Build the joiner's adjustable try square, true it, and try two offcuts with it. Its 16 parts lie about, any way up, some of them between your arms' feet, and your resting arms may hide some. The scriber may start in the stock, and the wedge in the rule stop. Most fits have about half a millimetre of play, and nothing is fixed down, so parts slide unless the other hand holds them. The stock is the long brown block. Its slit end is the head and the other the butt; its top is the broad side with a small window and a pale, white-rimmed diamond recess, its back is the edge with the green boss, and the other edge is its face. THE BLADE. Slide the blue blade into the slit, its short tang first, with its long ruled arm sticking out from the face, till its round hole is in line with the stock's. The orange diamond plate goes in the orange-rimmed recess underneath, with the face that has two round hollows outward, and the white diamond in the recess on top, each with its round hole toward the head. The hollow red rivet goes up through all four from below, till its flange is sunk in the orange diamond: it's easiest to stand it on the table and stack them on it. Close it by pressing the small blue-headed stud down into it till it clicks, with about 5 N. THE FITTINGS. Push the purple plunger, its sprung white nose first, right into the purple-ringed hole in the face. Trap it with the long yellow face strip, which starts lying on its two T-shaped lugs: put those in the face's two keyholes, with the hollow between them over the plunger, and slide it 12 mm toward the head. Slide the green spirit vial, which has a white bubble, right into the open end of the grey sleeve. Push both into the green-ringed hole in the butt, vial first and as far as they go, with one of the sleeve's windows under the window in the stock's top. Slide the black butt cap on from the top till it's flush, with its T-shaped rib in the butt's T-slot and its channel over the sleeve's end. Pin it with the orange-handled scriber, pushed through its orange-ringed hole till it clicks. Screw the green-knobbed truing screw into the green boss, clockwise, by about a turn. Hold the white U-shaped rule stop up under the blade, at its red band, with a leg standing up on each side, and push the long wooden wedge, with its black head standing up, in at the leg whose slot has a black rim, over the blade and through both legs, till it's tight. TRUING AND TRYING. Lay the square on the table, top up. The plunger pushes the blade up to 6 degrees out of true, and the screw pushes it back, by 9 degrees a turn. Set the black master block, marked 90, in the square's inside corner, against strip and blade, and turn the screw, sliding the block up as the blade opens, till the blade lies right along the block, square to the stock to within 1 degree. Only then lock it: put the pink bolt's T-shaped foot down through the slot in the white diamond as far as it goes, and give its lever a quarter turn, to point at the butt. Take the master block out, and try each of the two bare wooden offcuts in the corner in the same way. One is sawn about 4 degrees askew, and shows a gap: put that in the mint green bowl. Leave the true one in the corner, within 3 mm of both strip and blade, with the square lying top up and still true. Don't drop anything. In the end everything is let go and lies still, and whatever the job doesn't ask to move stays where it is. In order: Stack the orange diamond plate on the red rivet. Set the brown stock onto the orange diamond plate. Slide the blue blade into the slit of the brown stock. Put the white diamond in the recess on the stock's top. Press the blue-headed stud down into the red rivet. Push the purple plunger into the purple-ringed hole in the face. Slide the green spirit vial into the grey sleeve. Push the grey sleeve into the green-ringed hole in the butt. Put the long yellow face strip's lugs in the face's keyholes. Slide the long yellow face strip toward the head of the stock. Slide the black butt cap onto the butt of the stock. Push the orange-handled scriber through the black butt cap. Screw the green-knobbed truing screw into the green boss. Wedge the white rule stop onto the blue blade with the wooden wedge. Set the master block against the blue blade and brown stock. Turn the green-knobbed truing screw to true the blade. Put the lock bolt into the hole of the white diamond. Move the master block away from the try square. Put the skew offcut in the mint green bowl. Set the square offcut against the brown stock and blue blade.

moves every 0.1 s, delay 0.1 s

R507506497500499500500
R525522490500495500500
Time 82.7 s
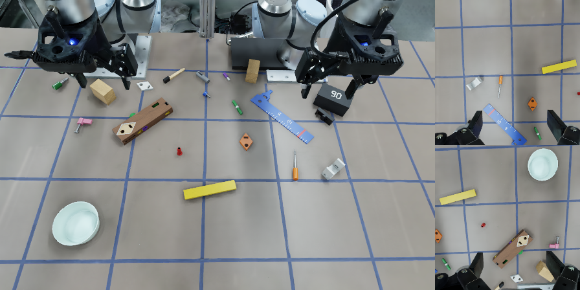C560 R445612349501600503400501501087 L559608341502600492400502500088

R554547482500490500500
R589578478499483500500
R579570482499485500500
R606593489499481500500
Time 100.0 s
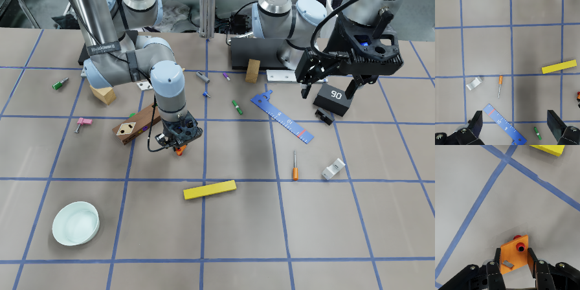C560 R475695362501600498417500444039 L559608341502600492400502500088

R500506500
R500505501
R500505501
R500505501
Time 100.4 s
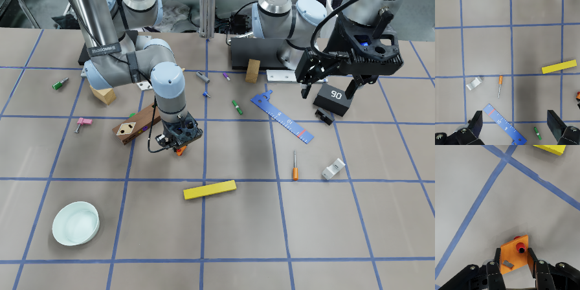C560 R475696362501600498417500444039 L559608341502600492400502500088

R500505501
R500506500
R500506500
R500505500
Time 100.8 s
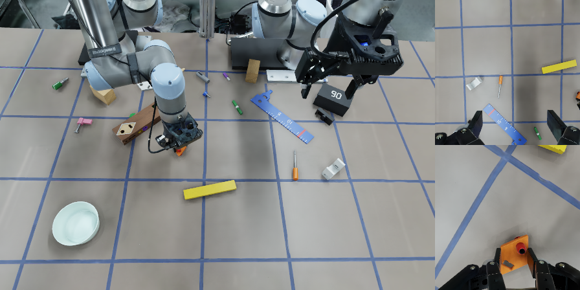C560 R475697362501600498417500444039 L559608341502600492400502500088

R500505501
R500505501
R499505501
R500506501
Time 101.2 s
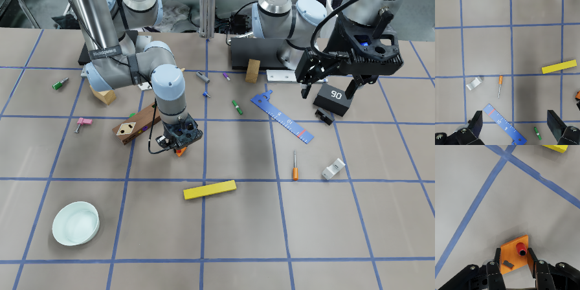C560 R475698362501600498417500444039 L559608341502600492400502500088

R500506501
R500505500
R500504500
R500503500
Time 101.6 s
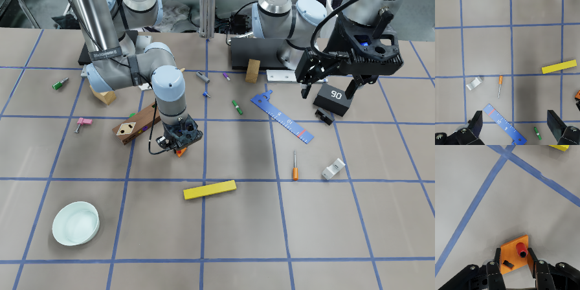C560 R475699362501600498417500444039 L559608341502600492400502500088

R500502500
R500502500
hold
hold
hold
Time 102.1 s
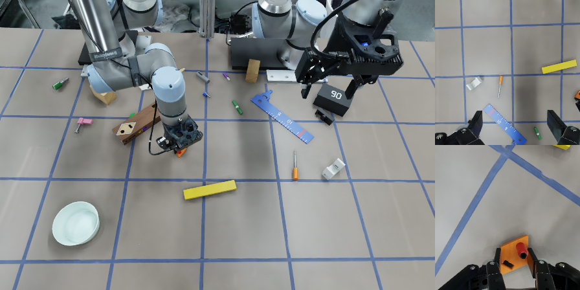C560 R475700362501600499417500444039 L559608341502600492400502500088

hold
R500499500500500500520
R500499500500500500520
R500499500500500500520
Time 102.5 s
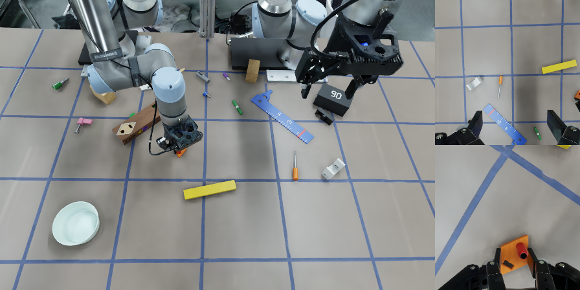C560 R475700362501600499417500444039 L559608341502600492400502500088

R500499500500499500520
R500487500500499500515
R500474500
R500453500500500500528
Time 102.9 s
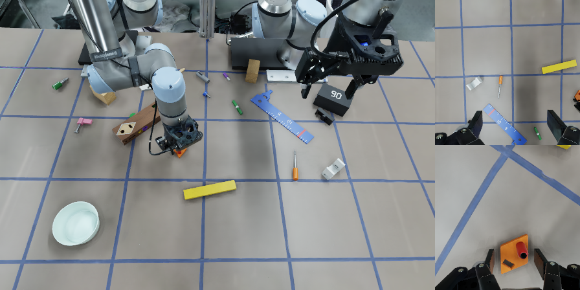C560 R475699362501600499417500444059 L559608341502600492400502500088

R500435500500500500528
R500444500500500500528
R500458500500500500527
R500475501500500500513
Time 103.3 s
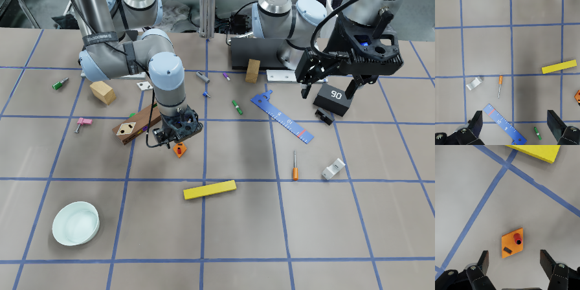C560 R475687362501600499417500444080 L559608341502600492400502500088

R500487500
R500494500
R500497500
hold
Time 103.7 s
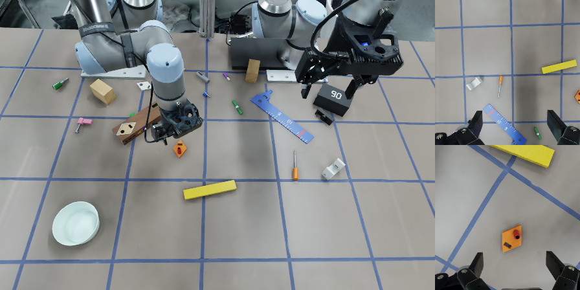C560 R475682362501600499417500444087 L559608341502600492400502500088

hold
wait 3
R499501500
R498502501499497500500
R495503503499494500500
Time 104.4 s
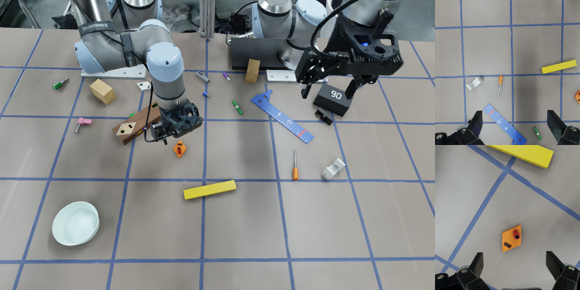C560 R475682362501600499417500444087 L559608341502600492400502500088

R492503506499489501500
R489504508499485501500
R486504510499480502500
R483505513499476503500
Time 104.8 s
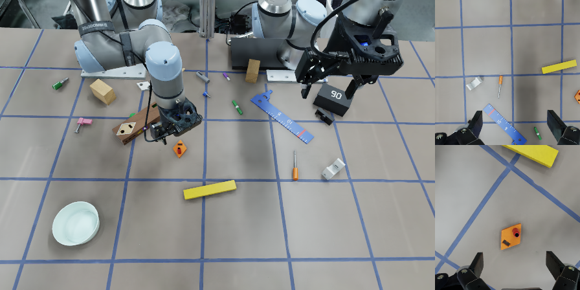C560 R473683364501600498423499436087 L559608341502600492400502500088

R481506515498472503500
R478507517498468504500
R476508518498465504500
R475508520499463505500
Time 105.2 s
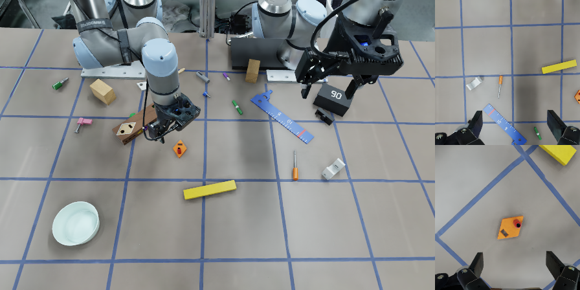C560 R469684367498600496441496420087 L559608341502600492400502500088

R473509521499461505500
R473509523499459505500
R472509524499458506500
R472509525499457506500
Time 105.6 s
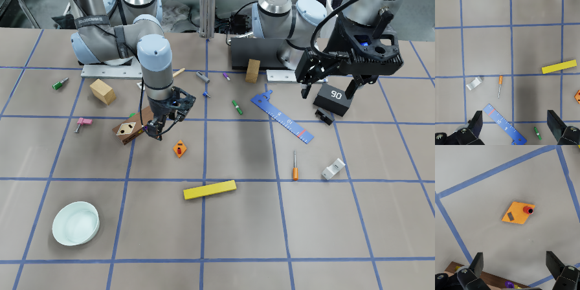C560 R463687373496600494470493405087 L559608341502600492400502500088

R472509526500457506500
R472510526500457507500
R473510526501457507500
R474510526501458507500
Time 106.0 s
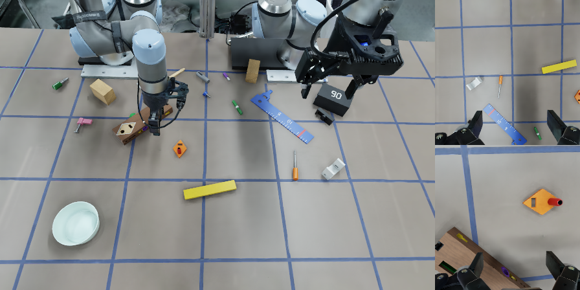C560 R456689379493599492507492401087 L559608341502600492400502500088

R475509526501460507500
R476508525501462507500
R478508524501464506500
R480507522502467506500
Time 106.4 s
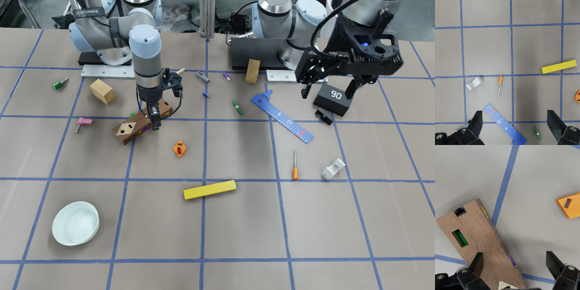C560 R451691384491599490536494407087 L559608341502600492400502500088

R482507520502470506500
R484506518502474505500
R487505515501478504500
R489504512501482503500
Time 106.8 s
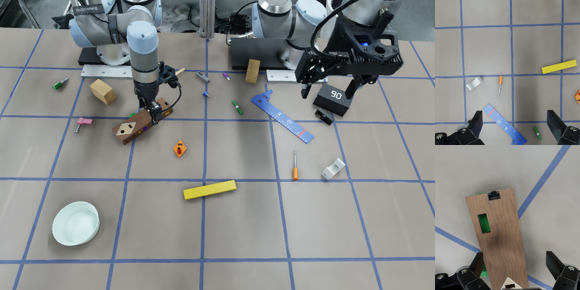C560 R447692389489599489559498419087 L559608341502600492400502500088

R492503509501487502500
R495502506501492502500
R497501503500496501500
R498501502
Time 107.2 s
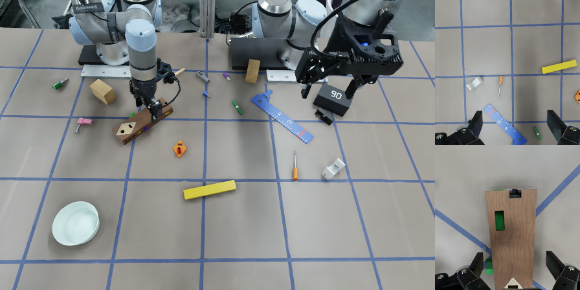C560 R445693392488599488568500427087 L559608341502600492400502500088

hold
hold
hold
hold
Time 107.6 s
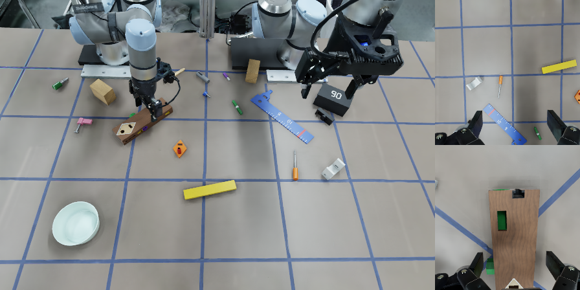C560 R445693392488598488569500427087 L559608341502600492400502500088

hold
R500502500500500500494
R500504500500500500494
R501505500500500500494
R501507500
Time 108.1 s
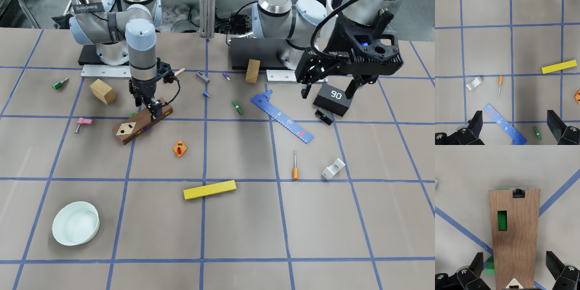C560 R445694392488598488569499427084 L559608341502600492400502500088

R501507500
R501507500
R501506500
R500506501
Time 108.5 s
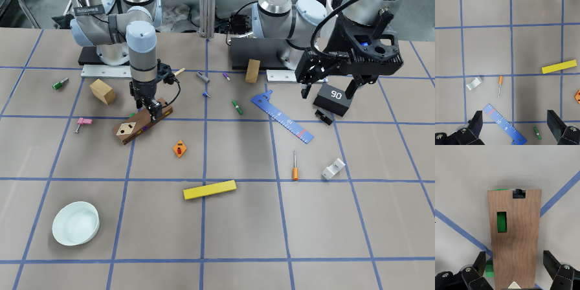C560 R445695392488598488569499427081 L559608341502600492400502500088

R500505501
R500505501
R500504500
R500504500
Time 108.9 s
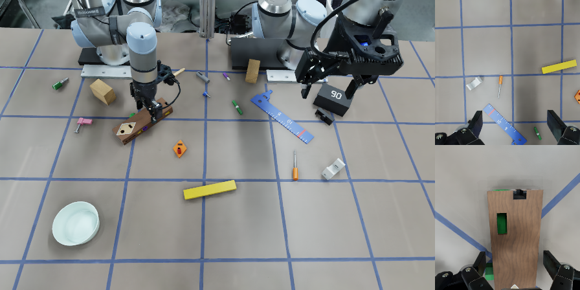C560 R445696392488598487569499427081 L559608341502600492400502500088

R500504500
R500504500
R500505500
R500505500
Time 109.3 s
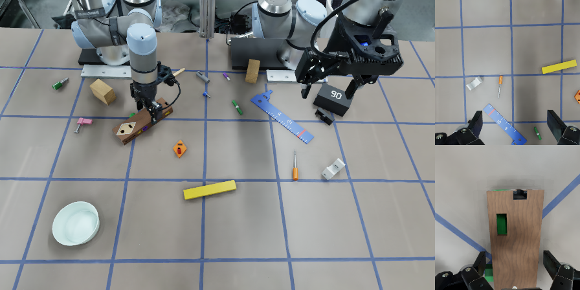C560 R445697392488598487569499427081 L559608341502600492400502500088

R500505500
R500505500
R500504500
R500503500
